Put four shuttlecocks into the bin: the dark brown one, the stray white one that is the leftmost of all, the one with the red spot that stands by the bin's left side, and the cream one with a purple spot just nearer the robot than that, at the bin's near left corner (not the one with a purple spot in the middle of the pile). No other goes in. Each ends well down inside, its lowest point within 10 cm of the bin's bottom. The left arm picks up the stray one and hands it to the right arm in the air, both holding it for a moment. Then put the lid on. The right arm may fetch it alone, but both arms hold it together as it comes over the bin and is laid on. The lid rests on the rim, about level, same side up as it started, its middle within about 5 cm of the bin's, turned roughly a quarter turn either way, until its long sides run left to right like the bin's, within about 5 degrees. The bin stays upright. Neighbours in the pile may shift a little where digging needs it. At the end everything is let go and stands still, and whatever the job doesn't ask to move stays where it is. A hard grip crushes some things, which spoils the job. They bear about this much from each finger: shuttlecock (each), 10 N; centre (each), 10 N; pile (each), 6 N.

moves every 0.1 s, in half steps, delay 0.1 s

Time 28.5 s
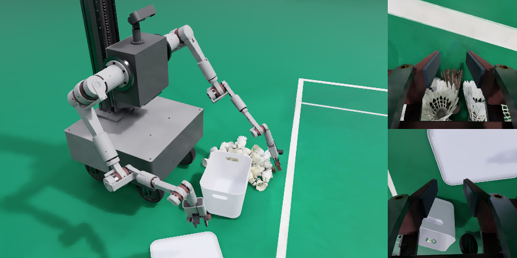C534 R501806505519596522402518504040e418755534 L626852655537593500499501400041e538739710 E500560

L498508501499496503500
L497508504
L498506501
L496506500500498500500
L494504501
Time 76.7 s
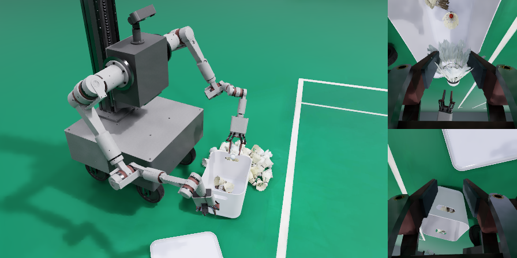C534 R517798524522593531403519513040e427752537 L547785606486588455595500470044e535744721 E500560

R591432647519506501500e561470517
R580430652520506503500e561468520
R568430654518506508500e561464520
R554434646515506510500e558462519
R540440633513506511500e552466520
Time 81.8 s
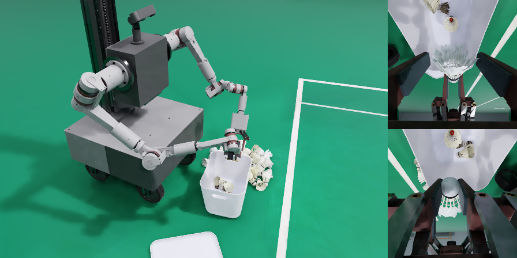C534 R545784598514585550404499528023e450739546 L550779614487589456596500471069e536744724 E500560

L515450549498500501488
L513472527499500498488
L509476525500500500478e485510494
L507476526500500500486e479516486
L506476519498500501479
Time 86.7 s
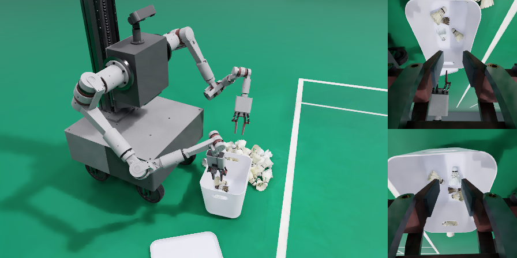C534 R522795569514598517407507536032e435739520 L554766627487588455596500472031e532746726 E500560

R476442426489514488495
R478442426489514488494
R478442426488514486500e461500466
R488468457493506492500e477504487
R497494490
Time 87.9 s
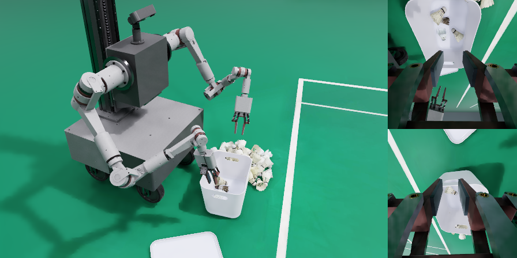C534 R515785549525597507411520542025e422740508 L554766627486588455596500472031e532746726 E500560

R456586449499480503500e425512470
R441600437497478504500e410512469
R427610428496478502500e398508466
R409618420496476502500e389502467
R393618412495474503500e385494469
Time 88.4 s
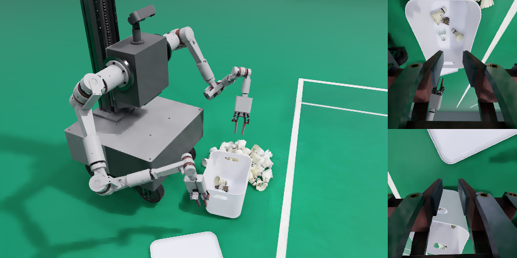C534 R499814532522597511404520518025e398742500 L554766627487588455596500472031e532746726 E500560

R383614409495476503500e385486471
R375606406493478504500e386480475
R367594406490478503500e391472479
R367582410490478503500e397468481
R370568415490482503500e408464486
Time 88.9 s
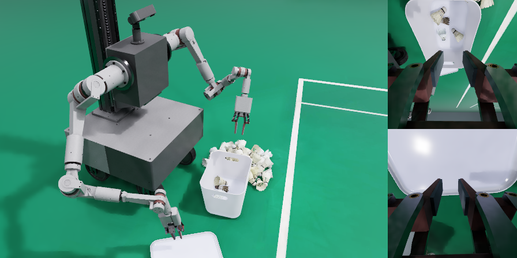C534 R467841508518598508402519492025e369737493 L554766627487588455596500472031e532746726 E500560

R383552422490484503500e421464488
R400540436490486503500e439468492
R427526453492490502500e456476494
R456514474496496502500e476486497
R483504489e490494499
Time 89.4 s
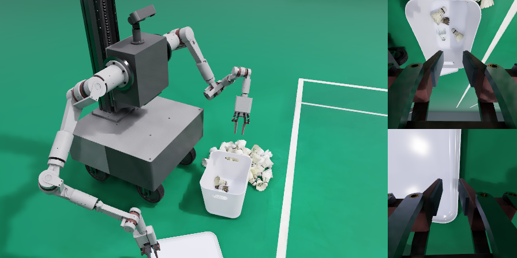C534 R444850493516599503403517480025e354730491 L554766627487588455596500472031e532746726 E500560

R496500497
hold
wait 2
R500502500
R500506500
R500504500
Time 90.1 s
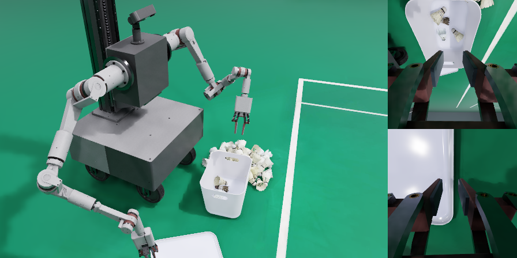C534 R444851492516599503403517480025e353730491 L554766627487588455596500472031e532746726 E500560

R498504501e495516516
R500508500e496518518
R500510504
R500508500
R500504500
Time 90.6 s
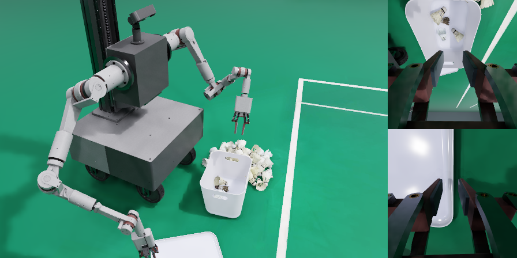C534 R444853492516599503403517480025e353733493 L554766627487588455596500472031e532746726 E500560

R500504500
R500508500
R500508500
R501508502
R503508501e503512510
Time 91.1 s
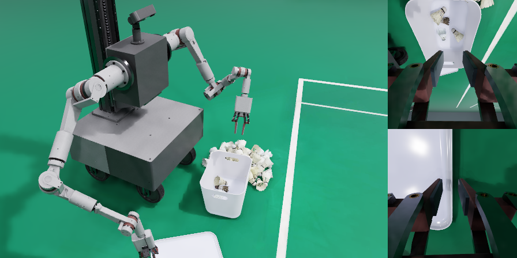C534 R444855492516599503403517480025e353734494 L554766627487588455596500472031e532746726 E500560

R503504501e501510511
R501504502
R501506502
R501504502
R500506500
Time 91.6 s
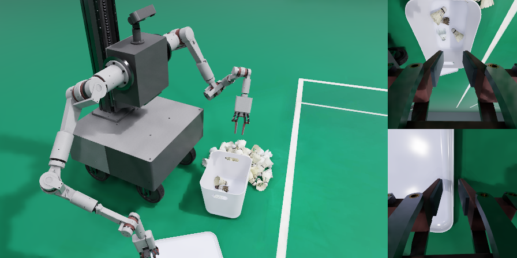C534 R444856493517599503403517480025e354735495 L554766627487588455596500472031e532746726 E500560

R502508499
R501504502
R501504502
R500508500
R500506500
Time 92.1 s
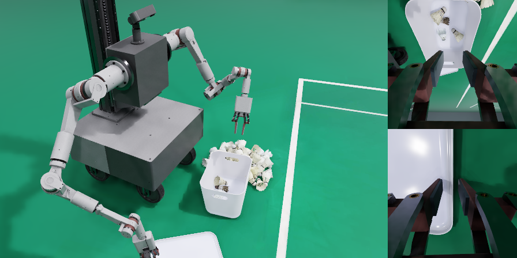C534 R444858493516599504403517481025e354736496 L554766627486588455596500472031e532746726 E500560

R500500500
R500500500
R500500500
R498498501
R498496501
hold
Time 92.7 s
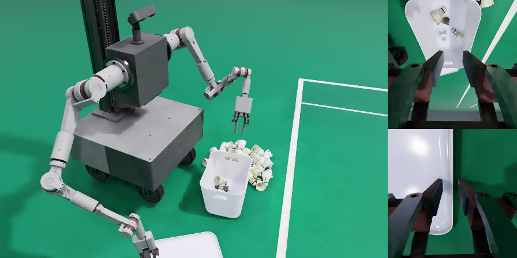C534 R444857493516599504403517480025e354736496 L554766627486588455596500472031e533746725 E500560

R500500500500500500475
R500500500500500500475
R500500500500500500488
R500500500500500500491
R500500500500500500491
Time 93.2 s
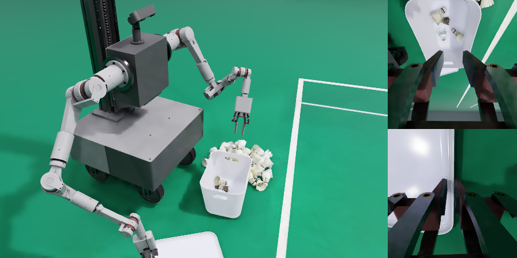C534 R445857493517598503404518480010e353735496 L554766627486588455596500472031e533746725 E500560

R500500500500500500491
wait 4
R503478496501500497491
R508456493502500492491
R512428484502500487491
R513408482503500485492
R519402481502502483493
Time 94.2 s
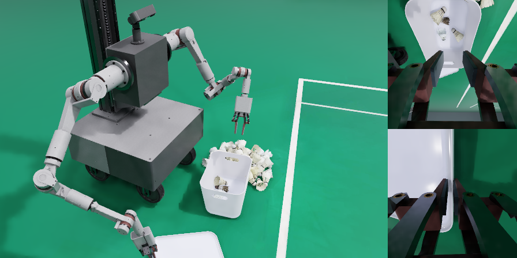C534 R447843491525597506405526480006e348729493 L554766627486588455596500472031e533746726 E500560

R522404481502502483495
R525414484504494482500
R529424487505488484500
R532438492507482483500
R533448494507474483497
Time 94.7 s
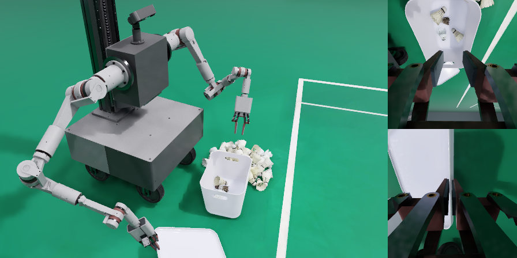C534 R455822489540591515413542473004e341721489 L554766627486588455596500472031e533746726 E500560

R531456495508474485497
R534460495508476485497
R533464498508476485497
R534468500507474483497
R534468500508474485497
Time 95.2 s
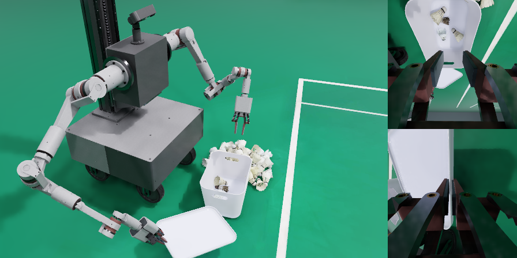C534 R463812488547582532430557456004e346722488 L554766627486588455596500472031e533746726 E500560

R536466499507474487497
R541464496508472489497
R545460499509470491497
R545464499509472491497
R539470497509472491497
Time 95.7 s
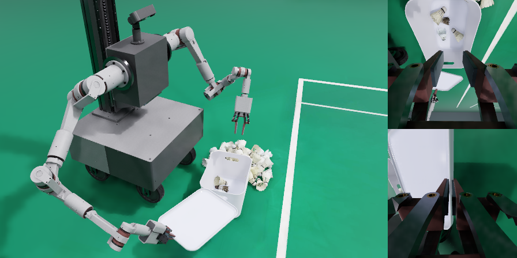C534 R472803488543574551451567444004e359726486 L554766627486588455596500472031e532746726 E500560

R523484497504484495497
R511494499
hold
hold
hold
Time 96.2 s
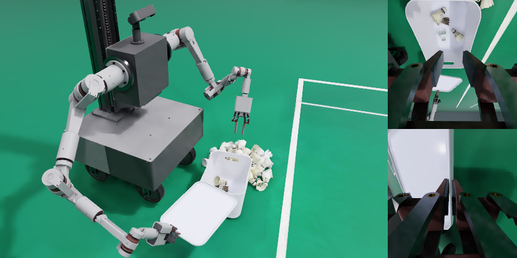C534 R476801489540572556456569442004e369728485 L554766627487588455596500472031e532746726 E500560

L499500498499502498500e500498500
L498502492499506498500e501498497
L495504482497512499500e502496490
L490506473495518496500e502496487
L488506465494522494500e505496484
L486508457493526495500e505494479
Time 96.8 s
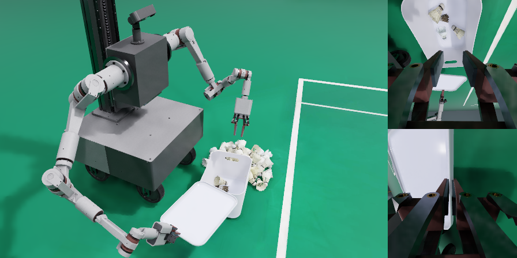C534 R476801489540572556456569442004e369728485 L552768622483587454591496459031e533745723 E500560

L483510452492528493500e506494477
L482512449491532491500e505492475
L480514445490536490500e506492469
L478514442487538489500e505490468
L476514438487540489500e507488467
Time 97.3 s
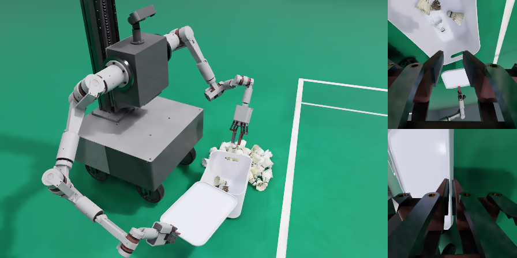C534 R476801489540572556456569442004e369728485 L547771607475584452572483433031e534743716 E500560

L475516436486540487500e508486464
L472516435485540485500e506486465
L471516438485540485500e505486463
L473516437483542484500e505484463
L474518439483542484500e505482463
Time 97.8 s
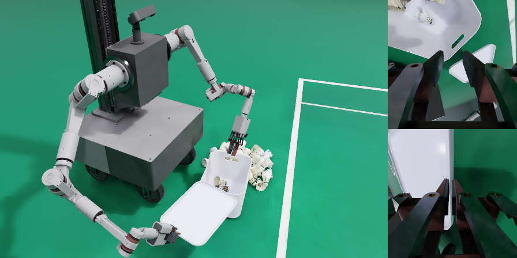C534 R476801489540572556456569442004e369728485 L540776590468581451536463414031e536740706 E500560

L474518443484538483500e504482461
L477518444483538482500e503482464
L478520446483538482500e503480464
L480518450483534482500e503480464
L480518454486532482500e503482467
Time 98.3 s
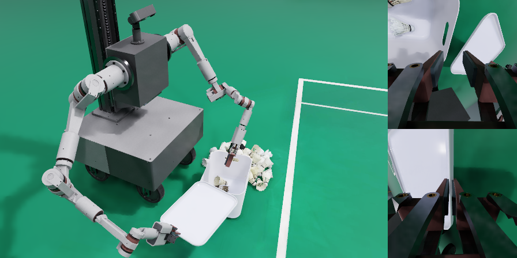C534 R476801489540572556456569442004e369728485 L533781575463579451496446416031e537735696 E500560

L485518458486532482500e501480468
L486516462486530482500e500482470
L488514465487526484500e500484475
L490514469488522486500e501484477
L494512476491518487500e500486479
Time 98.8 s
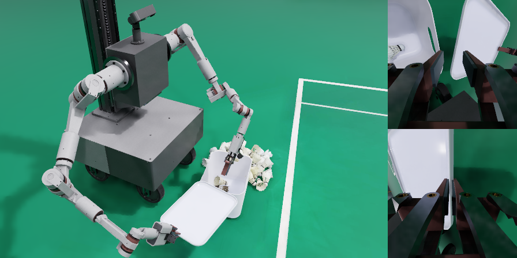C534 R476801489540572556456569442004e369728485 L530786565463578450466439429031e537731689 E500560

L496510480493516490500e499488480
L496508484494514492500e499488482
L498506488496510493500e501492488
L499502494498506496500e501494493
Le499498498
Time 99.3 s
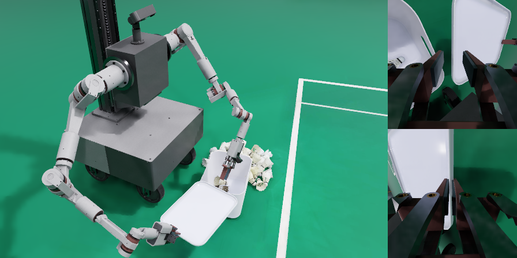C534 R476801489540572556456569442004e369728485 L529788561462579451454438436031e537728685 E500560

hold
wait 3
L488526482e489500483
L466570453502498499500e470496453
L461574453e467494447
L478536480e483496473
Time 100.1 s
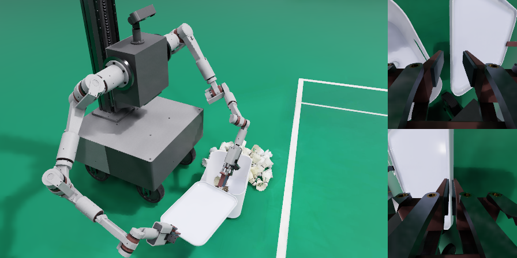C534 R476801489540572556456569442004e369728485 L523799553463579451454439436031e534727680 E500560

L495506496
hold
hold
hold
L500500500500500500470
